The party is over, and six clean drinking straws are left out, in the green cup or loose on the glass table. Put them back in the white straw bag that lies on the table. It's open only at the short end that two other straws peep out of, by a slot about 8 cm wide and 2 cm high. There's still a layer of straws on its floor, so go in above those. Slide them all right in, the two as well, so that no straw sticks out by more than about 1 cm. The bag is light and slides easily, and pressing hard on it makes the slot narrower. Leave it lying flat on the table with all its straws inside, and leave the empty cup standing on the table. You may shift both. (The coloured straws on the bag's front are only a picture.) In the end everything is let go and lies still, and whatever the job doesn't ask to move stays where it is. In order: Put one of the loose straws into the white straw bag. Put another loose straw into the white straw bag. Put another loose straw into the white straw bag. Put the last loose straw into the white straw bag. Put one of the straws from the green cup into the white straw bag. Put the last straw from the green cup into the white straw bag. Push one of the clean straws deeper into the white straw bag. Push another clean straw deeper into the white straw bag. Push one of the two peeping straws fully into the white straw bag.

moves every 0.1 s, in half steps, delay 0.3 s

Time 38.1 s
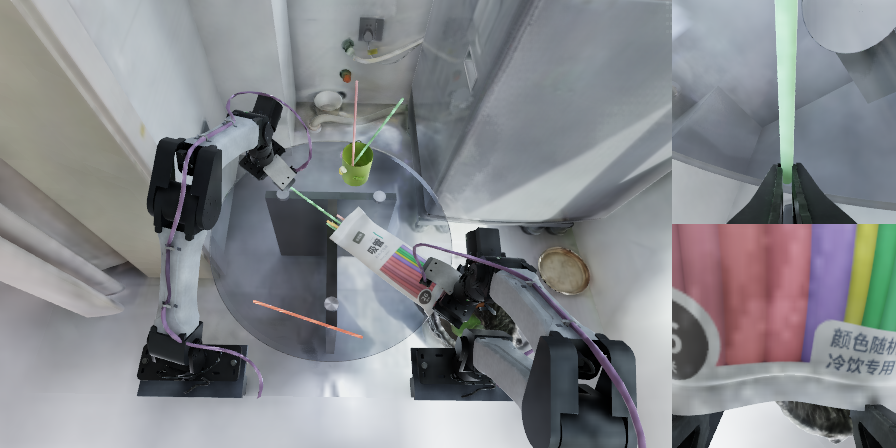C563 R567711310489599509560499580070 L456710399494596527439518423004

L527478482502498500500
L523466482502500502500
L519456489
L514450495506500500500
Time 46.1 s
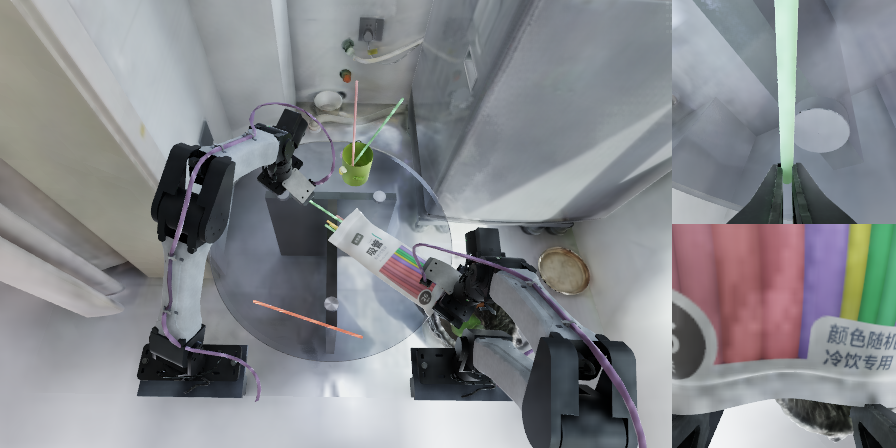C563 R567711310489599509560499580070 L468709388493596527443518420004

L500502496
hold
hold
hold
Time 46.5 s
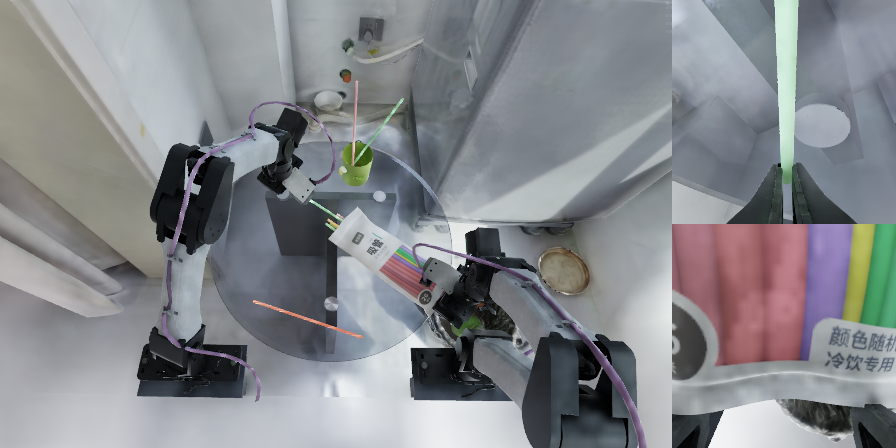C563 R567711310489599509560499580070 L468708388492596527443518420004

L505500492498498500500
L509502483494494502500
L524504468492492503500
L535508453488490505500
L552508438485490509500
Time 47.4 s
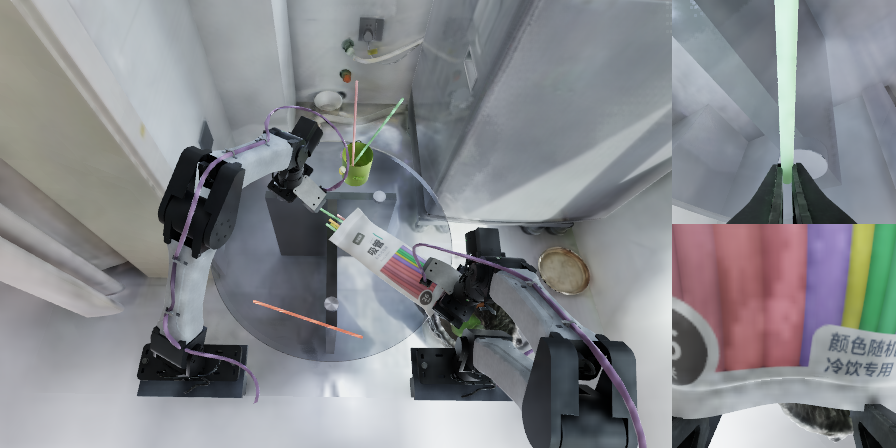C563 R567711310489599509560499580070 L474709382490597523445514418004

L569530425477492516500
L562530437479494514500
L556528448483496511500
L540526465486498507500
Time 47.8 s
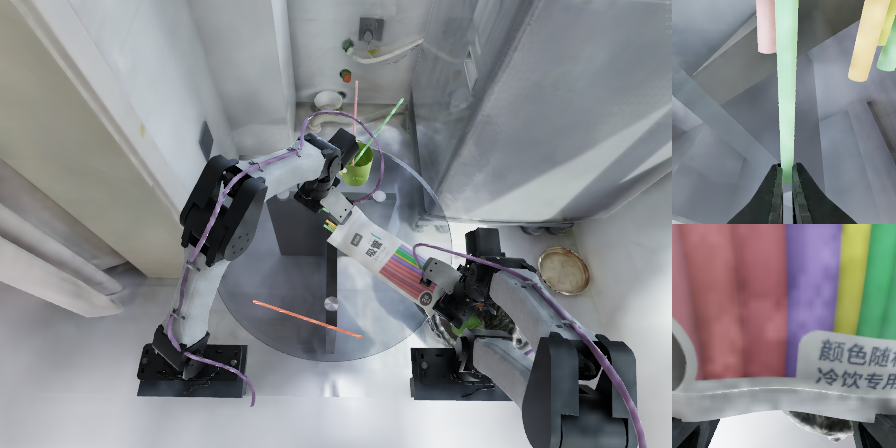C563 R567711310489599509560499580070 L491706371487597518444508417004

L529526480490500505500
L511526487490500505500
L501526492490500505500
L497528492490500505514
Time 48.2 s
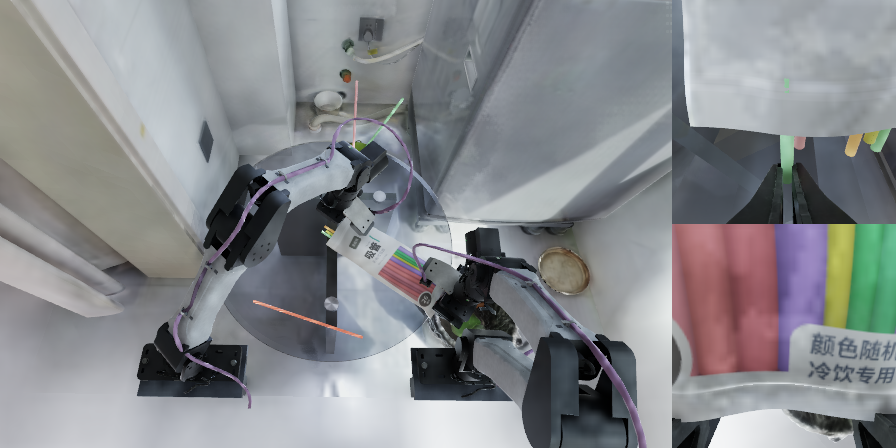C563 R567711310489599509560499580070 L502707364485598515444504417004

L497528490490500505510
L497528492492500507500
L495528492492500507500
L495526492492500507500
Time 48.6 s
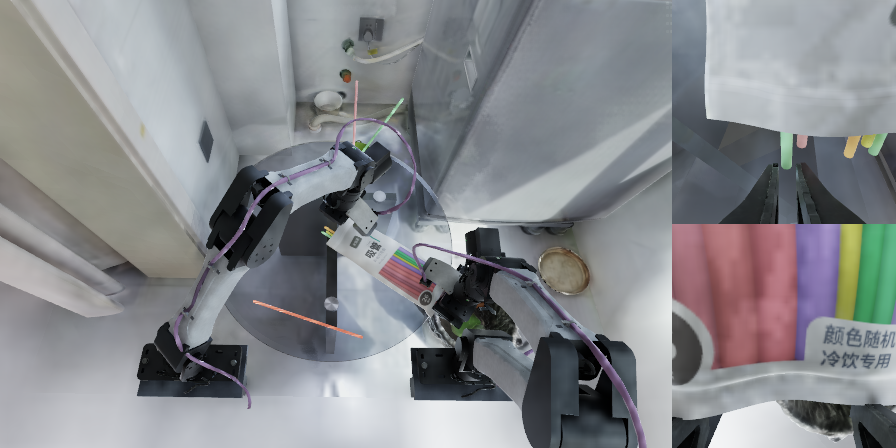C563 R567711310489599509560499580070 L503707364485598515444504417012

L495518492494500504500
L498506496
L490482507
L481466517502502498500
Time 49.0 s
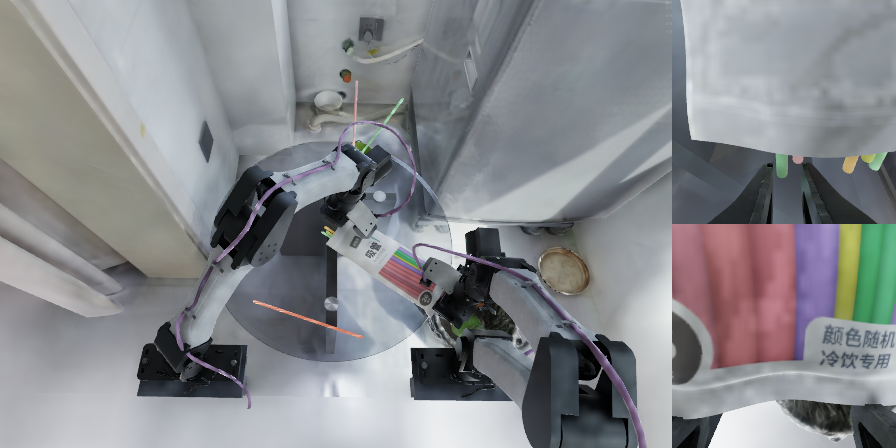C563 R567711310489599509560499580070 L503710363483598512444501417014

L473458520506500496511
L467452520510496493511
L455454493513488489506
L450456468517484487500
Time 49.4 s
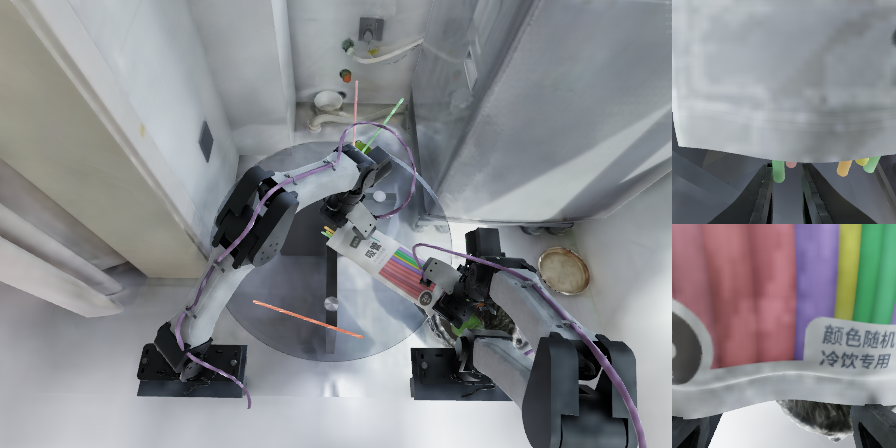C563 R567711310489599509560499580070 L502710363482598511444499417014

L435462427515480487500
L427466407515476487500
L416470390511474489500
L417474382509474491500
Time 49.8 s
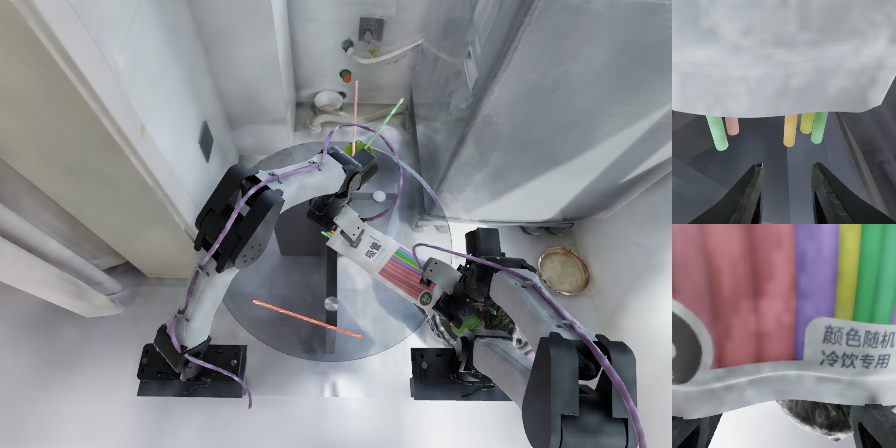C563 R567711310489599509560499580070 L493708357481598509448498414025

L415478378508474493500
L411484374506474494500
L417488382507476491500
L426490391509478489500
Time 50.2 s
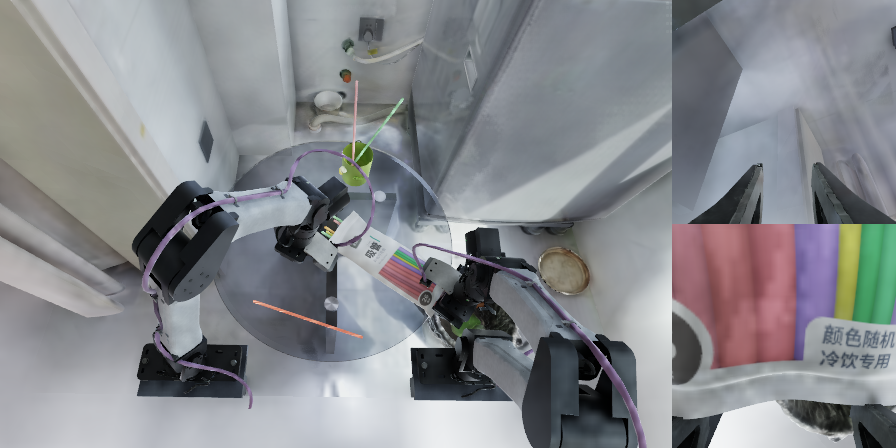C563 R567711310489599509560499580070 L478705339480598508457498410025

L452510425511486489500
L472530452511490489500
L482540475506496496500
L485538485502498498500
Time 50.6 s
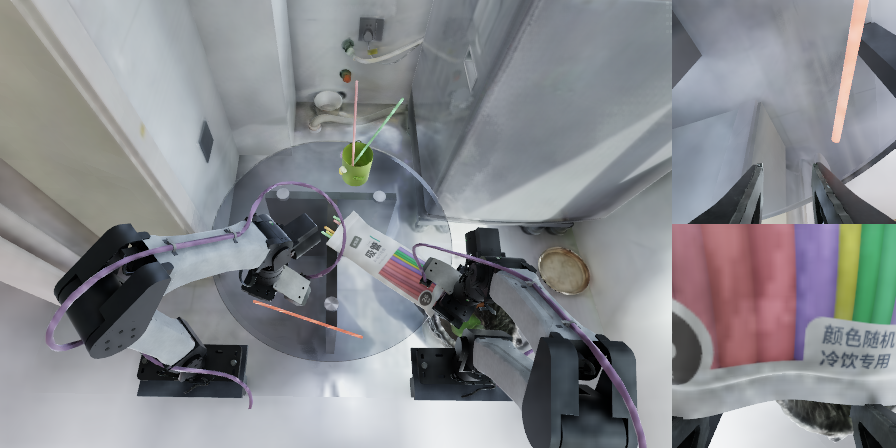C563 R567711310489599509560499580070 L462703315480598507467500406025

L496522498
L498514502
L500510502
L498508502
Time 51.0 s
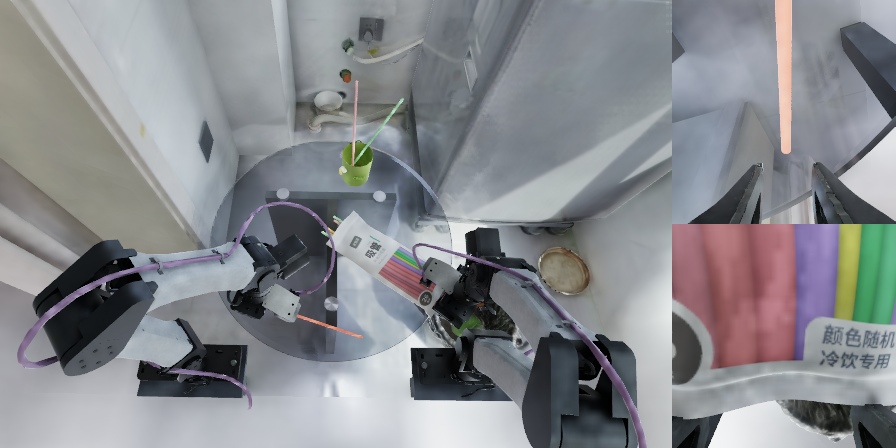C563 R567711310489599509560499580070 L458708309480598507469500405025

L496508500
L494506498
L496504498
hold
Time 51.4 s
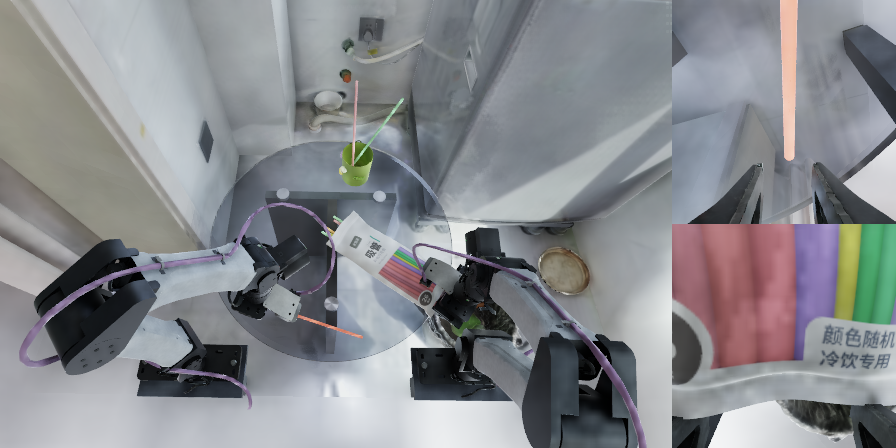C563 R567711310489599509560499580070 L458708309481598507469501405025

L502498504
L502498504
hold
hold
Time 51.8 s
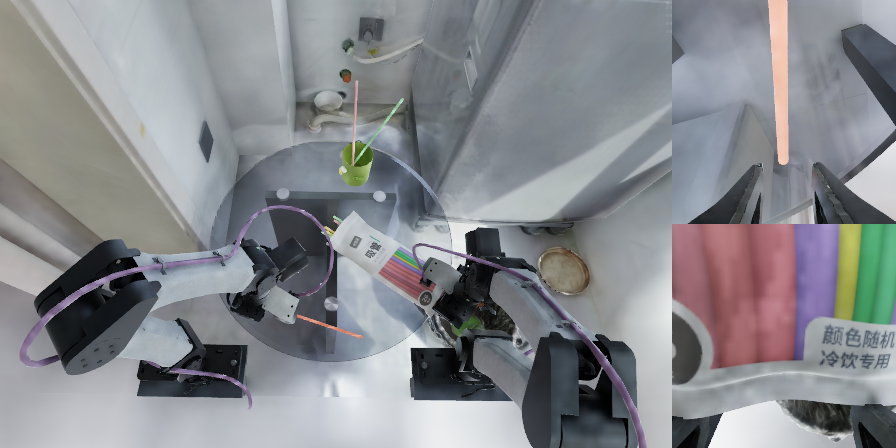C563 R567711310489599509560499580070 L458709309480598507469501405025

hold
hold
hold
hold
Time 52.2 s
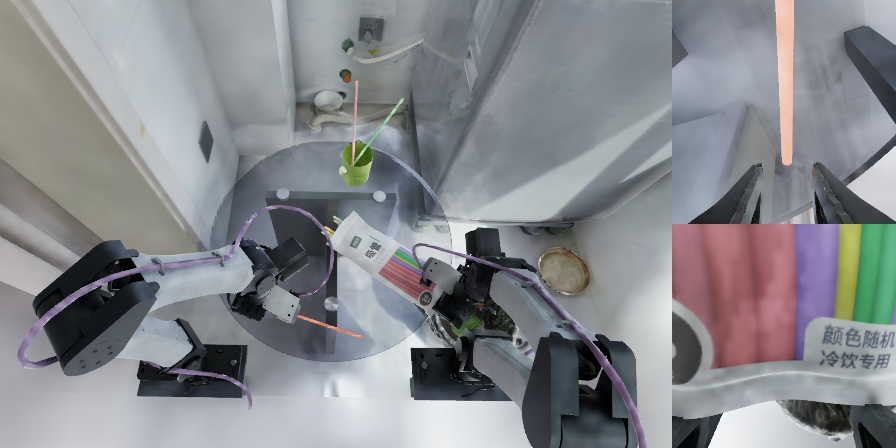C563 R567711310489599509560499580070 L458709309482598508469502405025

L502504504
L509508507504500498500
L509518509
L505526508
L498526500498498502500
L492522497496500504500
L494514498496500504486
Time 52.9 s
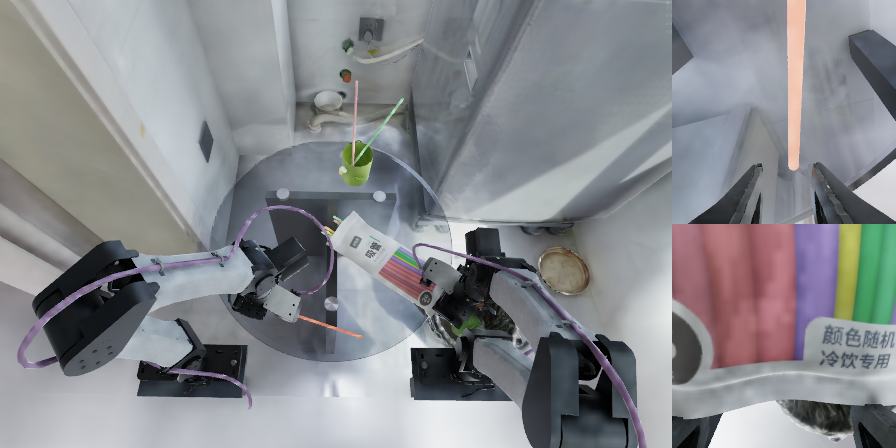C563 R567711310489599509560499580070 L459710310483598509469504405025

L496510498498500504486
L496506500498500502492
L498506500
L496506500
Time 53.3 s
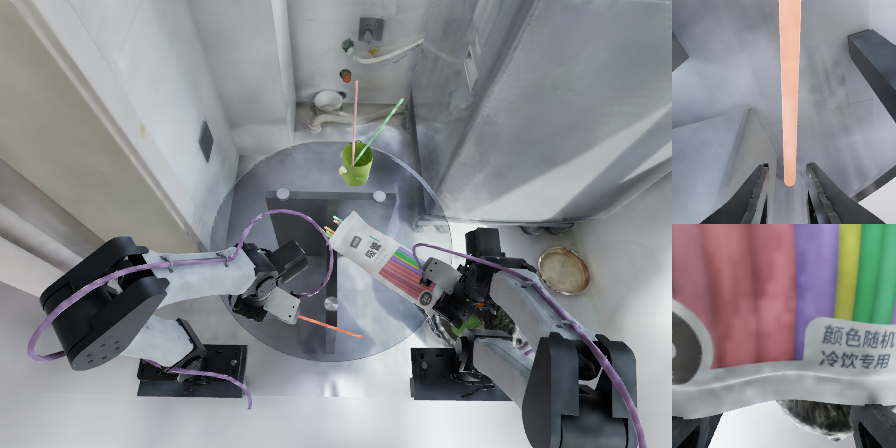C563 R567711310489599509560499580070 L458712309482598509469503405015

L496506500
L498504500498500502494
L498504500498500502494
L498504502
L498504502
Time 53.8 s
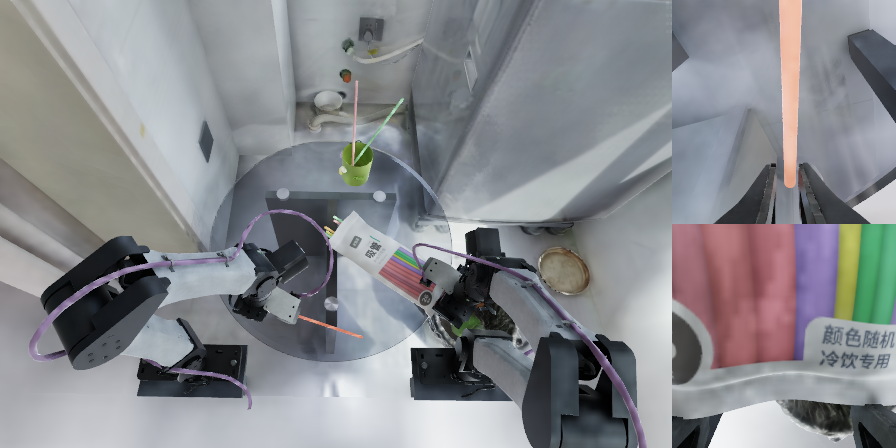C563 R567711310489599509560499580070 L458713309482598509469503405011

L498504502
L498504502
L487490493494502506500
L479474485491504513500
L485456509495512508500
L497442536500520502500
L505448594510528495500
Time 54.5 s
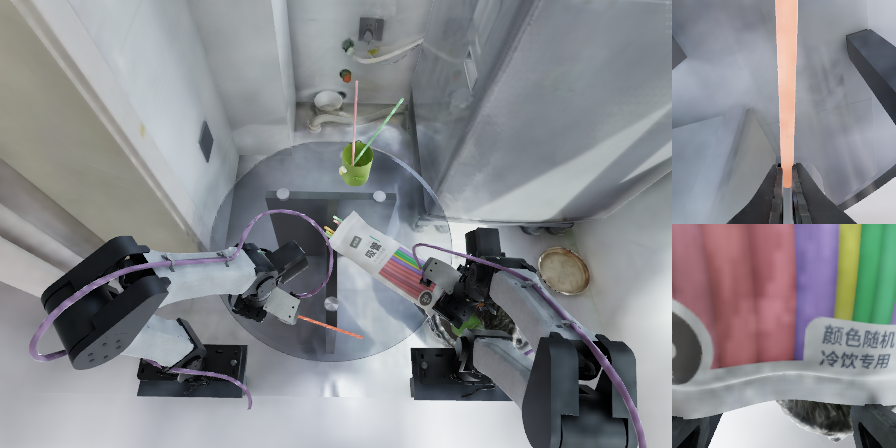C563 R567711310489599509560499580070 L458712309482598507469501405004

L506462634516534493500
L493476657516534495500
L490484667514534497500
L490484669512532497500
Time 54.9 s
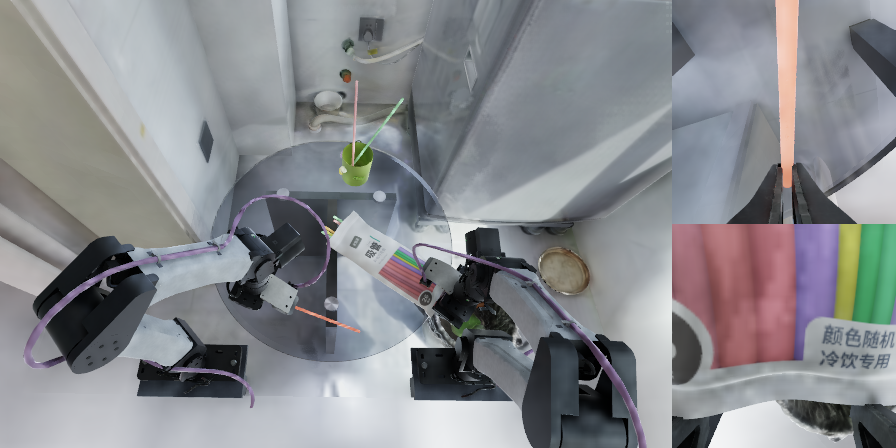C563 R567711310489599509560499580070 L457707316483598509465502406004

L490482671512530497500
L490484667510530497500
L488486663508528497500
L488486661508528495500
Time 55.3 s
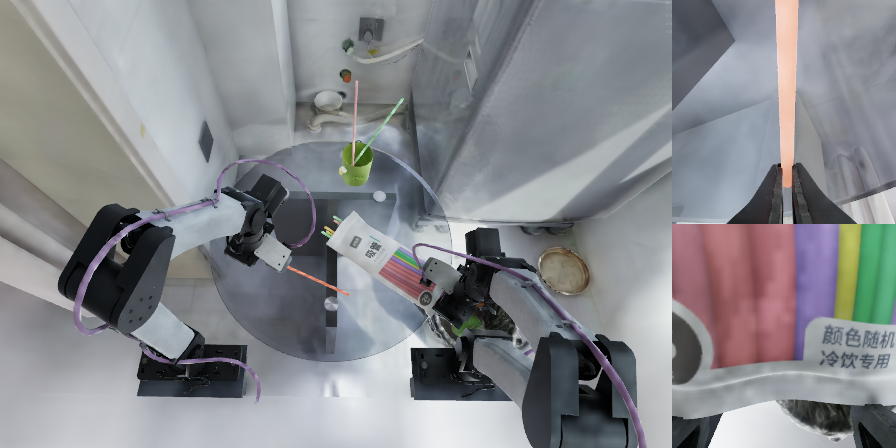C563 R567711310489599509560499580070 L453705342485598514457507410004

L489488657506526494500
L493488653510522493500
L496490645512518493500
L509510602510512493500
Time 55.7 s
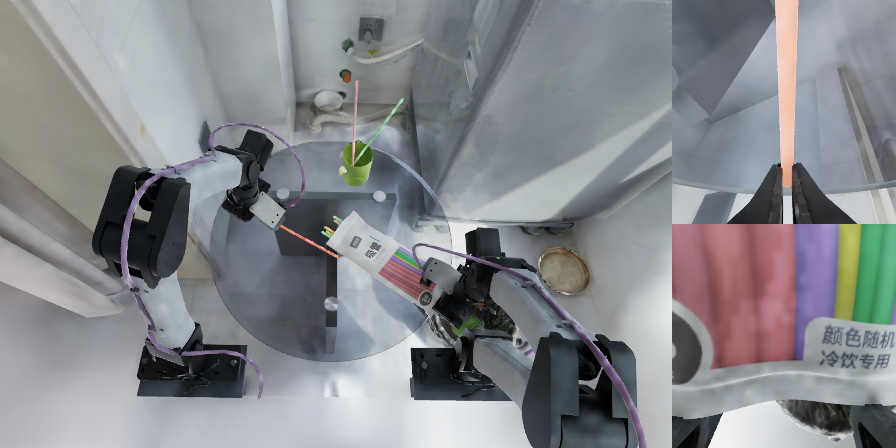C563 R567711310489599509560499580070 L450704366487597520451511414004

L521530567508508495500
L527540518500506496500
L526538498496506498500
L524518498
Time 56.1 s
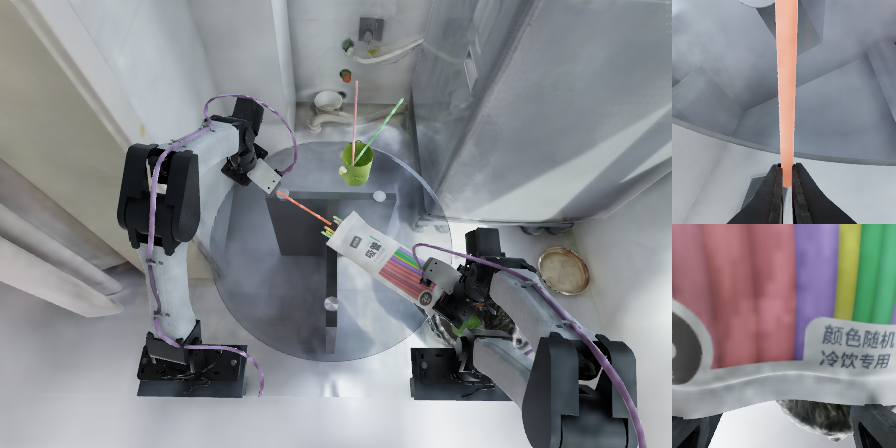C563 R567711310489599509560499580070 L447704391491596528446519418004

L522510498
L520510499
L516510497
L516510497
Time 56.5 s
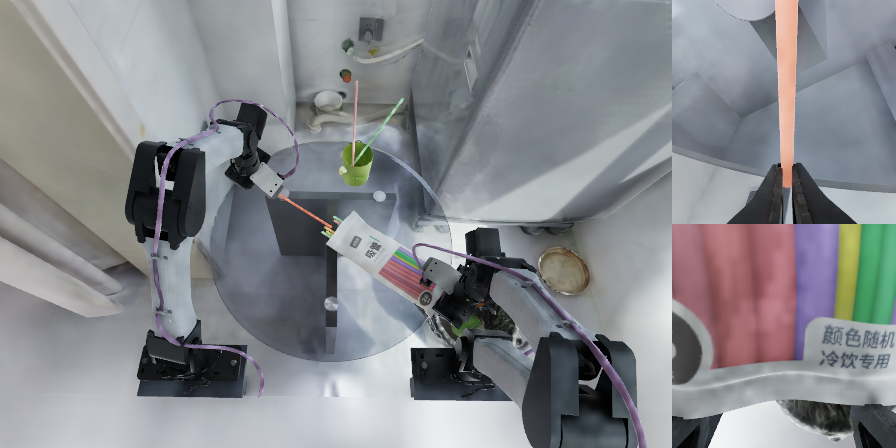C563 R567711310489599509560499580070 L448709391491596526445517418004

L516510497
L514508497
L510506499
L504502500
hold
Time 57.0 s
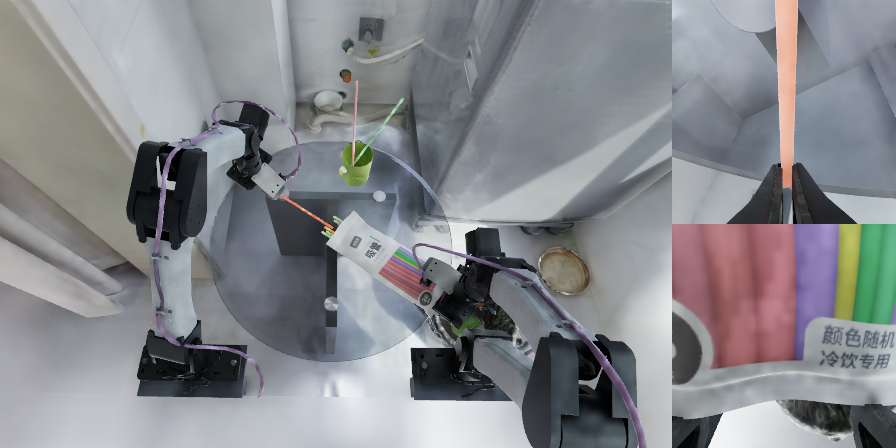C563 R567711310489599509560499580070 L449709391491596526444517419004

L500500502502500500506
hold
hold
hold
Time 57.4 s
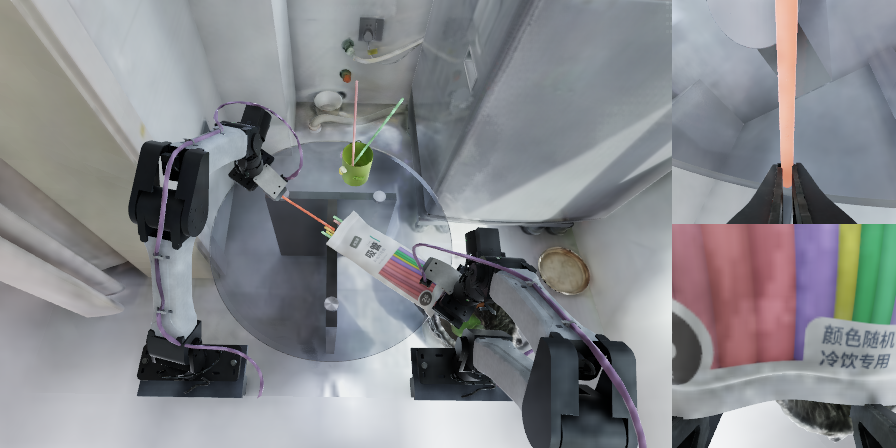C563 R567711310489599509560499580070 L450710391492596526444517419004

hold
L502492500502498500500
L506486500504496500500
L516486493
L523486486502496498500
L523478482
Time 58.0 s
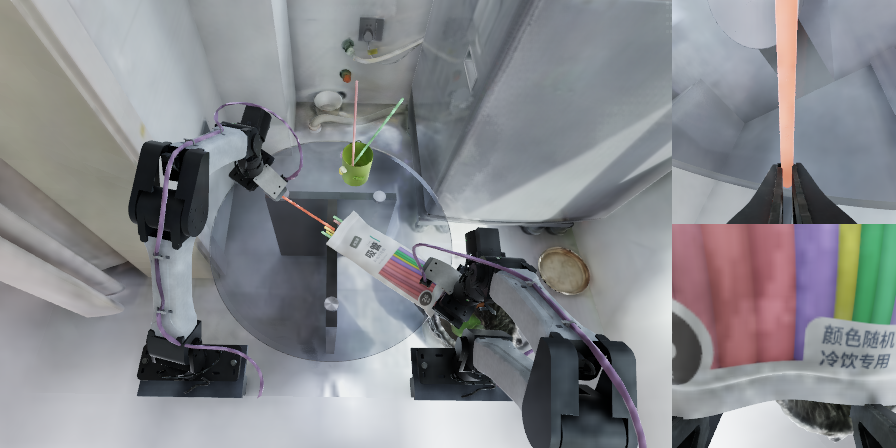C563 R567711310489599509560499580070 L450710391492596526444518419004

L519468483500496498500
L514456495504496498500
L513446507508496495500
L507446512510496495500
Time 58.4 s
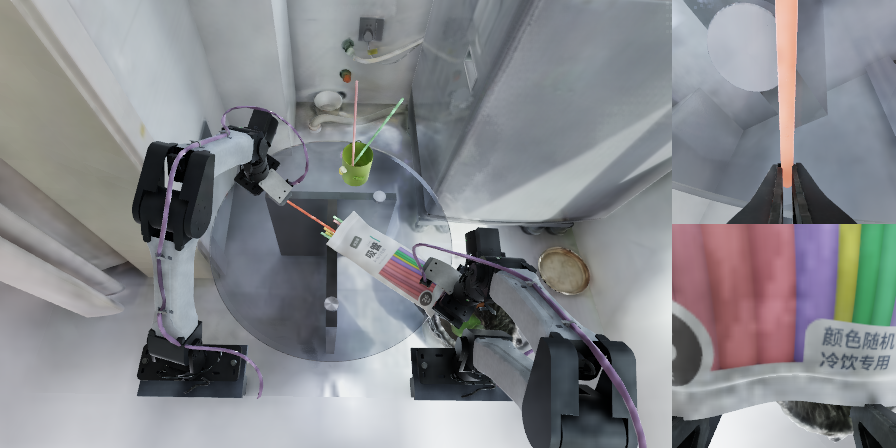C563 R567711310489599509560499580070 L454712388493597524443516419004

L505446514510496495500
L509452509510496495500
L512458505510494495500
L522460498510494495500
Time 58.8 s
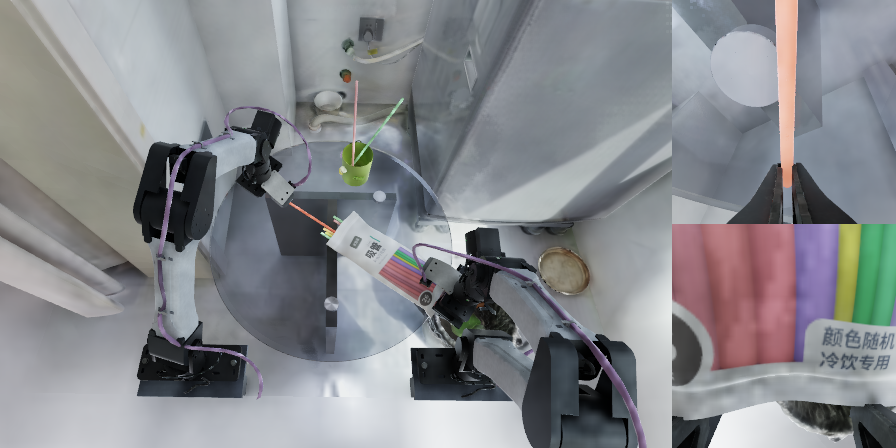C563 R567711310489599509560499580070 L455712387493597524443516419004

L530462494510492497500
L533464488510494499500
L535464487512494499500
L525470488508496501500
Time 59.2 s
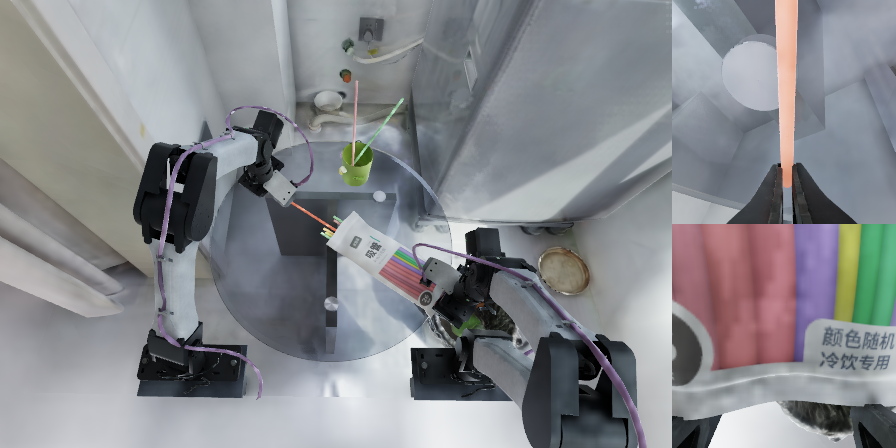C563 R567711310489599509560499580070 L457711386493597524444516419004

L518476493508496501500
L506476502508496501500
L498474504508494499500
L495472508508494499500
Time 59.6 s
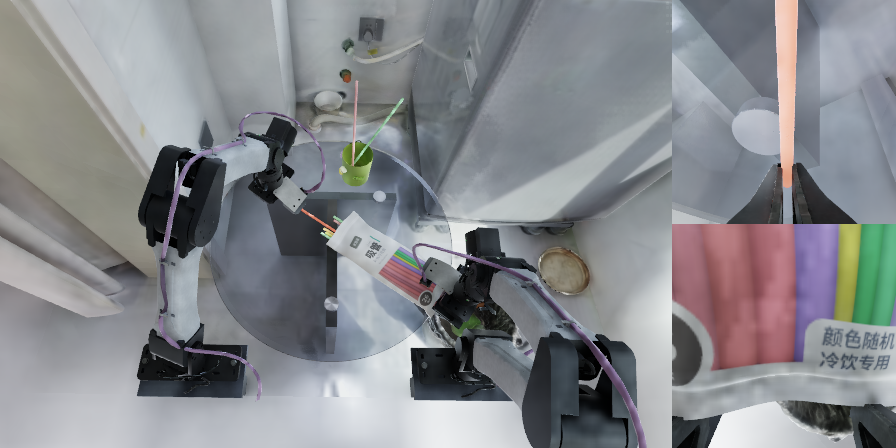C563 R567711310489599509560499580070 L463712382494597523443516419004

L495470508508496499500
L495470510508496501500
L495470510508496499500
L497470510508496499500
